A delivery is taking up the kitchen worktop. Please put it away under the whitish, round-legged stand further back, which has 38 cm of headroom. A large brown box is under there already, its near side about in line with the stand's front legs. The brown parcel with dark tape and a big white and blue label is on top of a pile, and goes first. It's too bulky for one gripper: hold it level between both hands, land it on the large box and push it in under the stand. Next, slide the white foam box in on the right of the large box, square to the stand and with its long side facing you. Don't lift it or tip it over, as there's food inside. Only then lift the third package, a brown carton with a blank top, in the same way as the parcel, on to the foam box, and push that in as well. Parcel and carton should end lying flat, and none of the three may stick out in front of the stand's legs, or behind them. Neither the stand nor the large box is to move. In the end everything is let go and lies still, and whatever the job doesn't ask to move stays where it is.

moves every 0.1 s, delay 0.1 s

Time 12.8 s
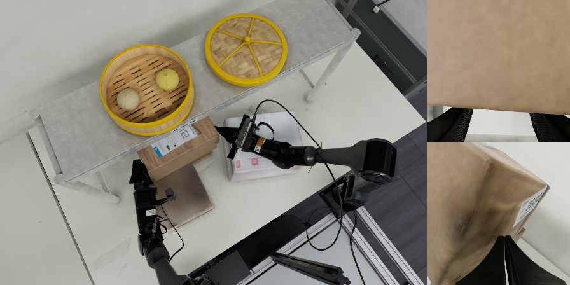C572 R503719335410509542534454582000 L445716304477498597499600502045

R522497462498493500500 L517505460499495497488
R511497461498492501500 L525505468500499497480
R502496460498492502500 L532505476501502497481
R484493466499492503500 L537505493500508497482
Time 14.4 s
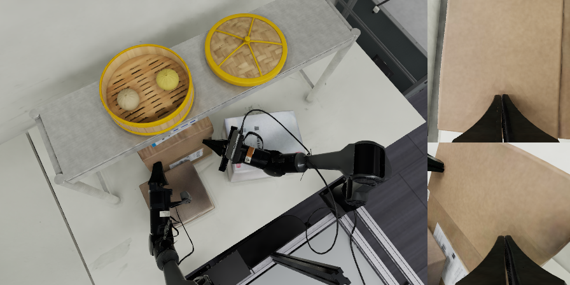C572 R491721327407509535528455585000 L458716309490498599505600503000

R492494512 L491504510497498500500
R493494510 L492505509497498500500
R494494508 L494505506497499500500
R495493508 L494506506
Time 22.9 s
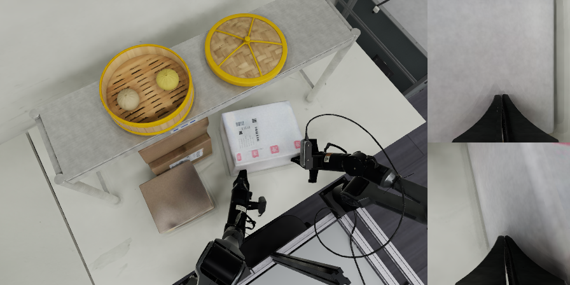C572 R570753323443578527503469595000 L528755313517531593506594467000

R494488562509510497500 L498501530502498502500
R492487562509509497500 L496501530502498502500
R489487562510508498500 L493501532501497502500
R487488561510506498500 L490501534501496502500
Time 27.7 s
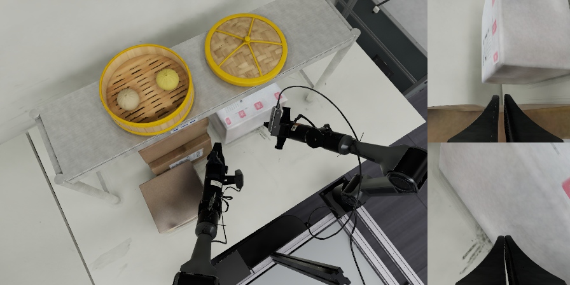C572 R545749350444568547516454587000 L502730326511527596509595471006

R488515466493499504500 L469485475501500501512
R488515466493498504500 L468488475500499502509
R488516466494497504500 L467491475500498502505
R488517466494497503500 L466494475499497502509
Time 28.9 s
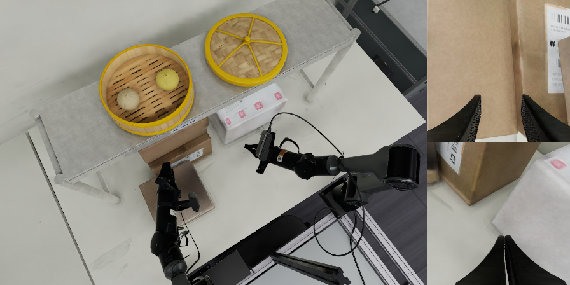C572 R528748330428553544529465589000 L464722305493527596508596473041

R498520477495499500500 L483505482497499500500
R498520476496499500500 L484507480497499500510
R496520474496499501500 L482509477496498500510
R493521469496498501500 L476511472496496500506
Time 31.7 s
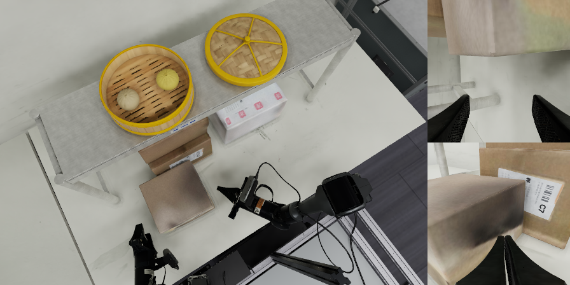C572 R503751294411517543543495590000 L443754260480549585522587455062

R506517495500498493500 L509503502501502497500
R506517495501498493500 L509502502501502497500
R506517495501498493500 L509502502501502497500
R506516496501498494500 L508502502501502497500
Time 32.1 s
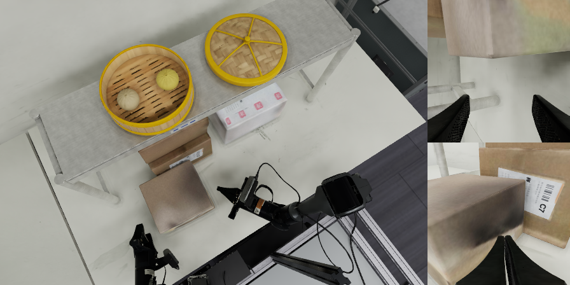C572 R503751294411518543543496590000 L443754260481549585522587456062

R505513498500499495500 L506502501
R504509499500499496500 L503501501
R502505499
hold
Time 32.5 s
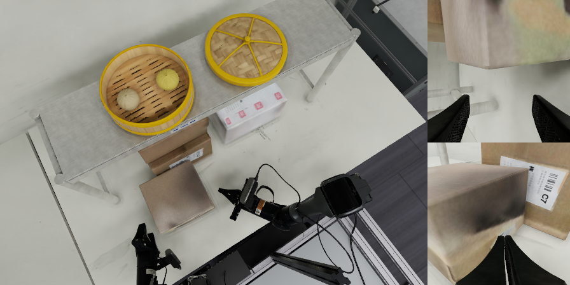C572 R505755293412522542541493591000 L445755261483548586523587456062

hold
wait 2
R496501503 L500501505500501500500
R492503506500498501500 L499503510501503499500
R483509514500496501500 L498506522502505498500
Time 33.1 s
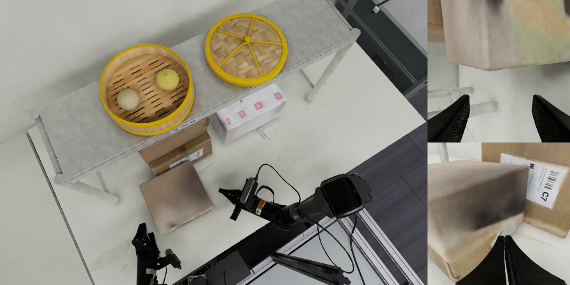C572 R505755293412522542541493591000 L446755261485548586524586456062

R474512520499494502500 L495509531502506498500
R471512519498493503500 L496508533501506500500
R473510514498493503500 L497509529500504500500
R476503500498492504500 L507506521500505500500
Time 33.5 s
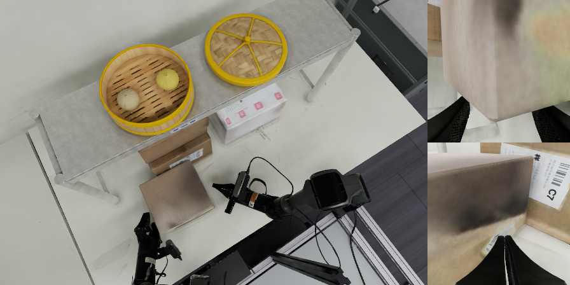C572 R498761299409522536535493593000 L448758272495546589525586456062

R478497490498491505500 L515505516500507499500
R478488478499489507500 L529502512501511498500
R478481469500488508500 L541501511502515497500
R483482476500491507500 L536500508502513498500
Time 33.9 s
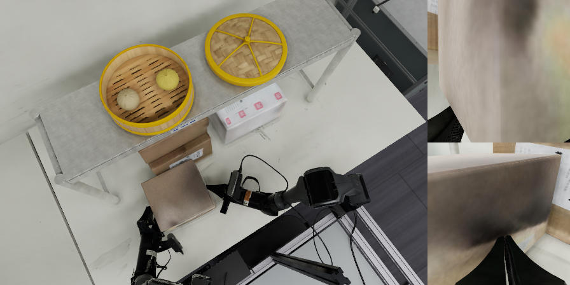C572 R494761297407521529529495596000 L449759275498546589527586456062

R482474475500491509500 L536497509503514498500
R480465471500490511500 L540494509504515497500
R481453472501489513500 L539486509506515498500
R482441473501489515500 L539477509507514499500
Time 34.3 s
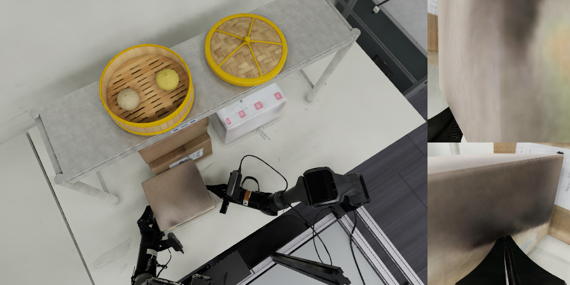C572 R493761296406521529528496596000 L450759275498546589527586456062

R485430473501486515500 L541465508507514499500
R485432474502487516500 L541468508507514498500
R486426474503485517500 L543464508507513497500
R485434473503487517500 L542473508506514497500
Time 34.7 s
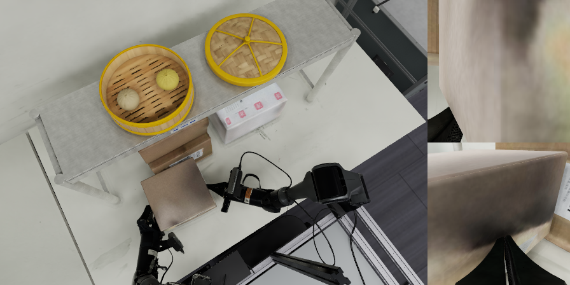C572 R494757297406522525525497597000 L451753275496545589525587457062

R488429473503485517500 L543467507506514498500
R490425473503484517500 L544461507506514498500
R489430473503485516500 L542466507506514498500
R488434473503487517500 L542472508506515497500
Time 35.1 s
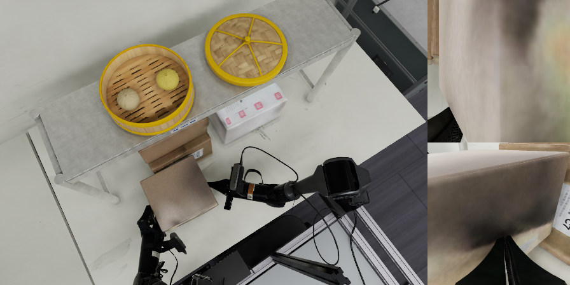C572 R495750297404522519519498598000 L452746275494546589526587457062

R487438472503488516500 L541475508506515497500
R487442472503489516500 L540479509506516498500
R486445472503489517500 L539482510507516498500
R486447472503490517500 L538485510507517498500
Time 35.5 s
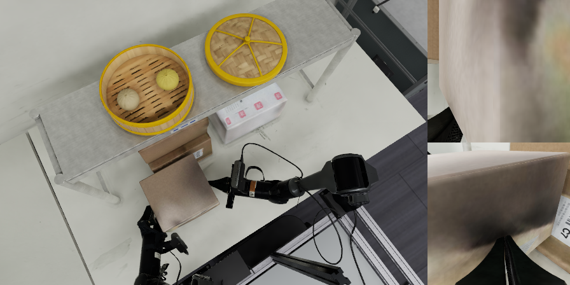C572 R495746297404522517517499599000 L453742274492547588528586457062

R485448472503490517500 L538485510507517498500
R485448473504491517500 L538485511508517498500
R485448473504491517500 L538485511508517498500
R485447473504491517500 L538485511508517498500
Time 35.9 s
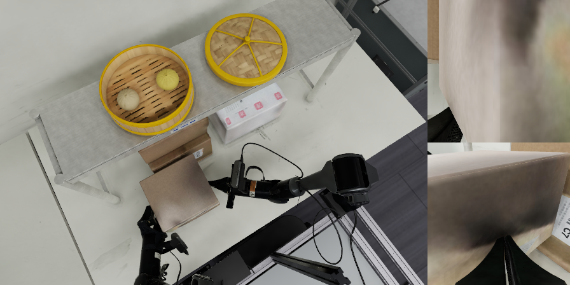C572 R496746297404522516516499599000 L453742274492547588528586457062

R485447473504491517500 L537485511508517498500
R491445476504491517500 L543481513508518498500
R496443480504491517500 L549478516508519498500
R507439487504492516500 L559473521508521497500
R514436494504493516500 L567469524509523496500
R513437494504493516500 L566470523509522496500
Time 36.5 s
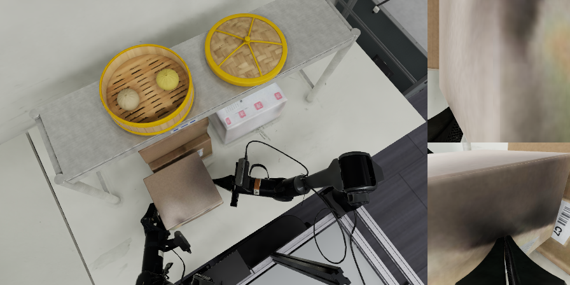C572 R502743300404523516516498599000 L459740277496547588527586456062

R514436496504494517500 L567468522509522496500
R515435498505494517500 L568466522509522496500
R515435499505494517500 L568465521509522496500
R516435501505494517500 L568464521509522496500
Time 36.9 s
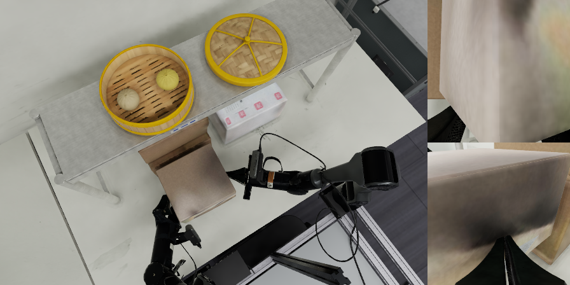C572 R510739305405524518518498598000 L468735282503545589526586455062

R517435502505494516500 L569462520509522496500
R516436501506494516500 L567462518509522496500
R517436502506494516500 L567461517509522496500
R518436503506494517500 L568461517509522496500
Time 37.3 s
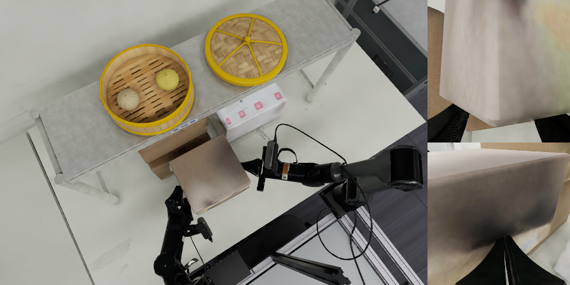C572 R521734311405524520520498598000 L479730288510544589526585455062

R517437503506494517500 L566461516509521496500
R518436502506494517500 L567460515509521496500
R520436501507493517500 L568459515509521495500
R516439498507492516500 L564462512508520496500
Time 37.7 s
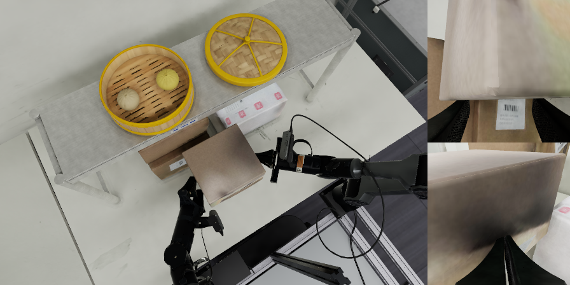C572 R532728317405523522523499597000 L489724294518542589525586455062

R518441496507491515500 L564463512507520495500
R520442494507489514500 L566464513507520495500
R513447489507489514500 L558468509506519496500
R512451487506487512500 L557468511507518496500
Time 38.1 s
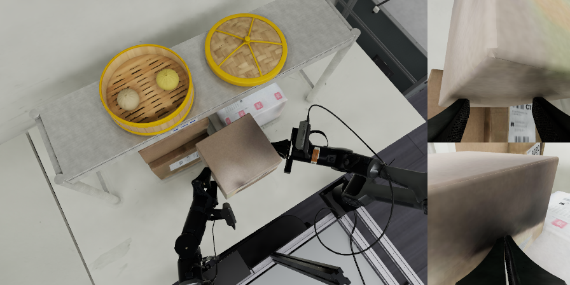C572 R543722325406523527527498596000 L502718300527539588524586455062

R514451488506486511500 L558467514506517496500
R510452486505486512500 L554468512507517497500
R504456489505485510500 L550469518507515497500
R500460495505484510500 L548471524507515497500
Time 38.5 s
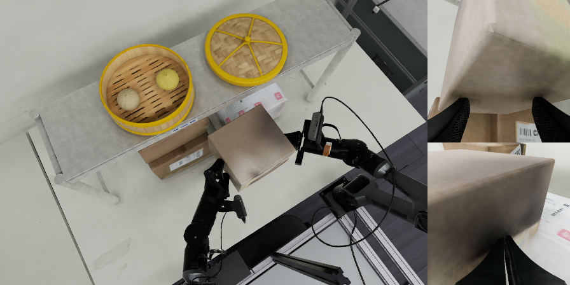C572 R550719330407522529530498595000 L509714305531537587524586455062

R498462496505484509500 L547471525507515497500
R493465499505484509500 L546473528508515498500
R489467503505484509500 L545474531508514498500
R486469504505484510500 L545475532508514498500
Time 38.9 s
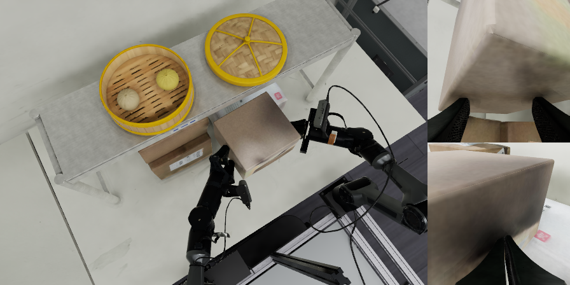C572 R554717340408523532532497595000 L513713316532537587525586455062

R485469507505484510500 L547475533508514498500
R485468509506485510500 L548474534508515498500
R484468506506485510500 L549474531508515499500
R483468507507485509500 L550475531507515499500
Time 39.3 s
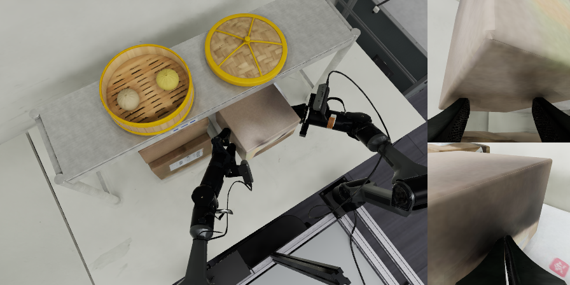C572 R555717354409524534535498594000 L514714330531537588525585455062

R482468508507484509500 L551476531507515499500
R481468507507484509500 L552476529506515499500
R481472506506485509500 L553480527506515499500
R480475504506485509500 L553482525506515499500
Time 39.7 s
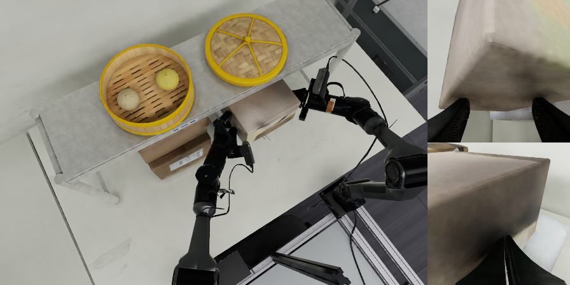C572 R556717367410524536537497593000 L515714343530537588526586455062

R479474493506484509500 L551482514506515499500
R479479484506485508500 L549485505507515499500
R479483478506485508500 L546487498508514499500
R478481475506485509500 L546484495508514499500
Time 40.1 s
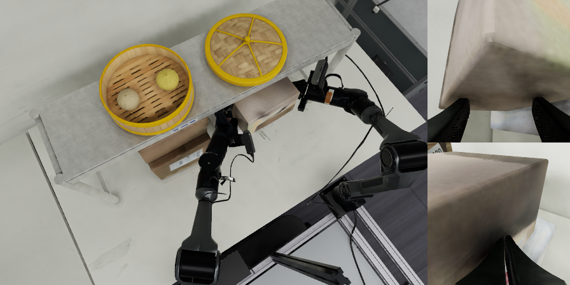C572 R557721375411525537538497592000 L516718351530538588525585455062

R478482474505485509500 L545486494507514499500
R479482473504486509500 L544488493506514499500
R479484473503486508500 L544491492505513499500
R480486473502486507500 L544492492504513499500
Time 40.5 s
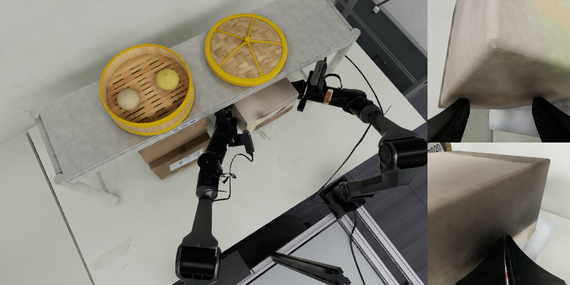C572 R557722376410524537537496593000 L516719352529538588525586455062

R480487474502487507500 L544491492504514499500
R480488474501487506500 L544493492504514499500
R481490475501487506500 L543495492503513500500
R481491475500487505500 L543498492503513500500
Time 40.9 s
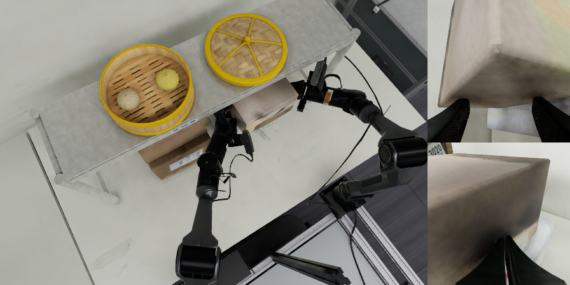C572 R557722376410523537537496593000 L515720352529538588526586455062

R481491475501487505500 L543498492502513500500
R481491475501488505500 L543498492503513500500
R481491475501488505500 L543498492502513500500
R481491475501488505500 L542497492503514500500
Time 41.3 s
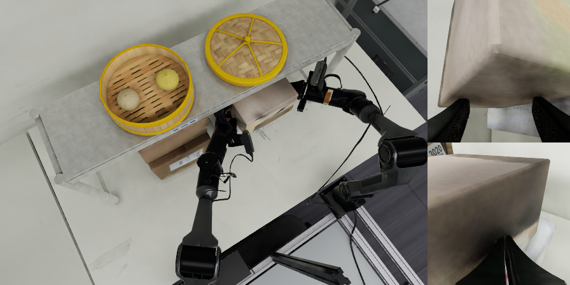C572 R557722376410523537537496593000 L515720352529537588526586455062

R481491475501487505500 L543498492502513500500
R481491475501487504500 L543497492503513500500
R481491475501487504500 L542497492502513500500
R481491475501488504500 L543498492502514500500
R481491475501488505500 L543498492502513500500
R481491475501488505500 L542497492503513500500
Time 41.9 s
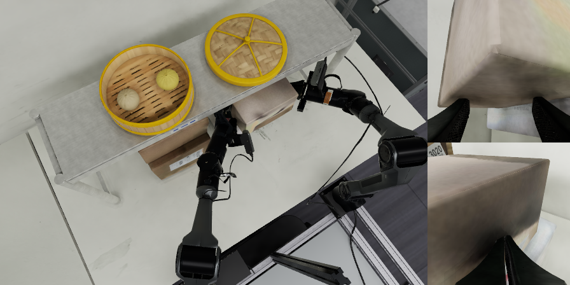C572 R557722376410523537537496593000 L515720352529538588526586455062

R481491475501487504500 L542497492503513500500
R485491480501490504500 L535498493502511501500
R488492485501492503500 L527499495502509501500
R498492493501497503500 L513500494501505502500
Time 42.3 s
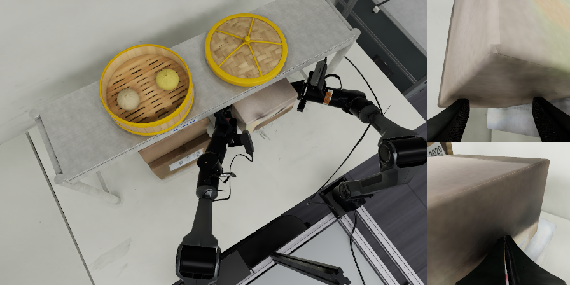C572 R557722376410523537537496593000 L515720352529537588526586455062

R508493501501502502500 L499501493500501503500
R519494493500505501500 L501502481499502503493
R528495486500508500500 L503501469498502502493
R531497476500509500500 L511496462499504501476
R529499470500508500500 L516491460500505500479
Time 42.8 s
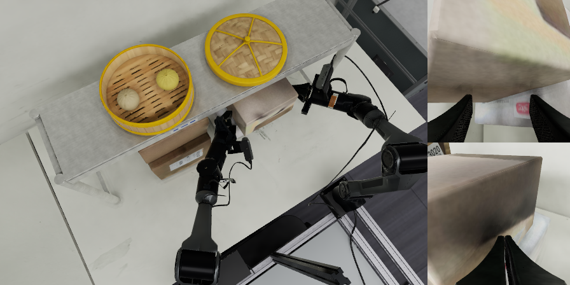C572 R564722372413523543544497590000 L516725344530543585523583450046

R526500468500507499500 L520490461500506500489
R519501465501505499500 L526492464500507499481
R512501462502503499500 L530493467500508498482
R506500473 L523492479501506498490
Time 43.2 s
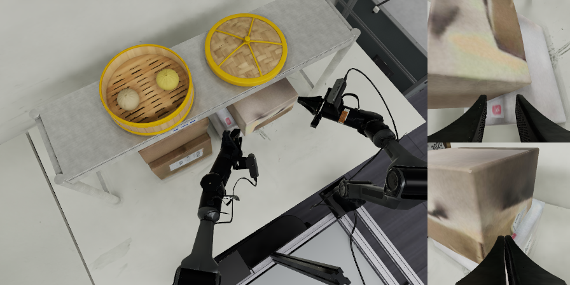C572 R570723362416525549549496587000 L522725333536545582520582446023

R490498477501494500500 L526490496502505498489
R477497479500488500500 L531489510503505497489
R480496484500489500500 L524488512503504497495
R478495490500489500500 L518490517503502498492
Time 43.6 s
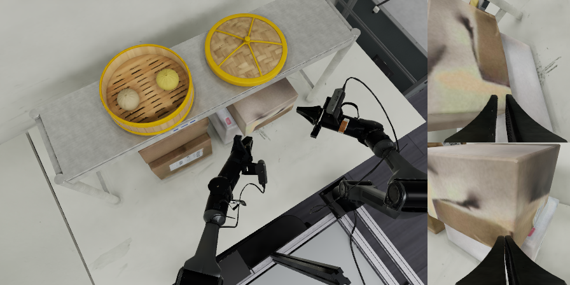C572 R568724354414526544544495590000 L531726330542545579517581445007

R476494496500488500500 L515490522503501498493
R477495505499490501500 L506490526504499499500
R482497513499494501500 L496490526504497499500
R485497519 L487490526504496500500
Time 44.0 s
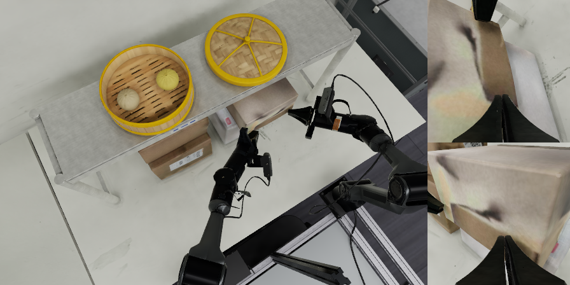C572 R561723353409526533533495594000 L536726336544543578517582445000

R487496521 L483489526504496500500
R490495521 L484489522504496500500
R492495521501503501500 L486490520504496500500
R493496520501504501500 L487490519504497500500
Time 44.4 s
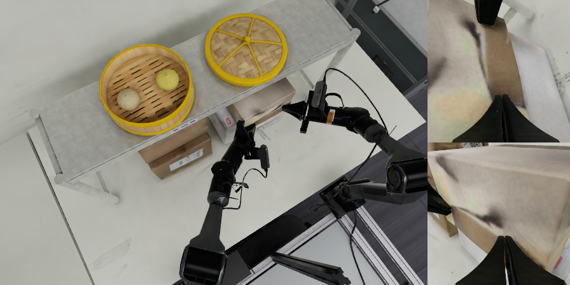C572 R556723357408527530530496595000 L533726343543542580518583447000

R493496519501504501500 L487490518504497500500
R494496518501503501500 L488490517504497500500
R495496516501503501500 L489490515504497501500
R497497513 L490490512503497501500
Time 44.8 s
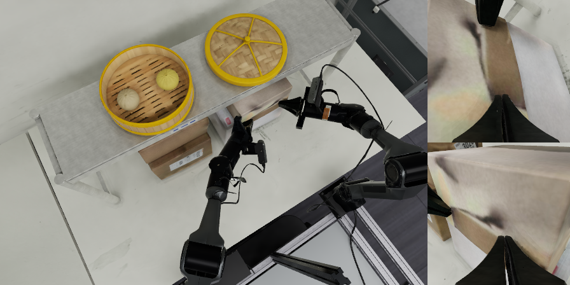C572 R554723361409526531531496595000 L531726347542541581519583448000

R497497513 L491490512503497500500
R496497513 L491490512503497500500
R496498514 L491490512503498500500
R498498512 L492490510503498500500
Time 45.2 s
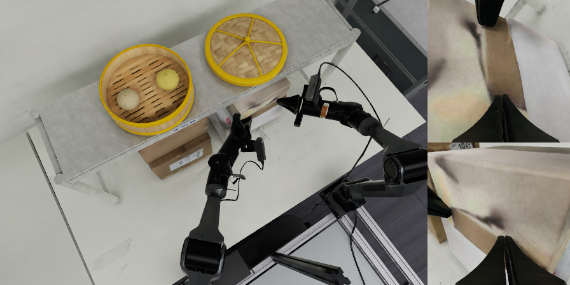C572 R553723363409526531532496595000 L530726349542540581519584449000

R499497509 L493490508503498500500
R500497508 L494490506503498501500
R500497507 L494490505503498501500
R501497507 L494490505503498501500
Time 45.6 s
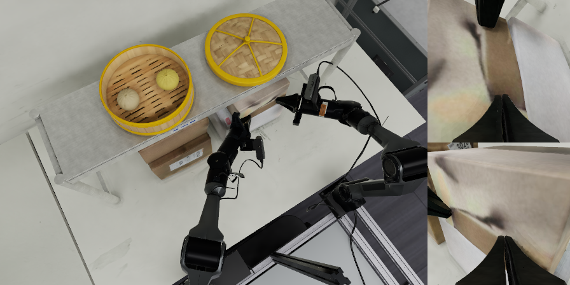C572 R552724363409526531532496595000 L530727350542540581519584449000

R501497507 L494490505502498500500
R501497506 L494490505502498500500
R501497505 L495491504
R501498503 L496495502
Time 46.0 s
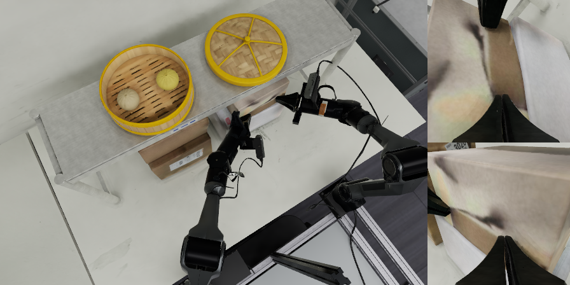C572 R552723365409526533533496594000 L529725351542539582519585450000

L497497501
L498498500
L499498500
hold
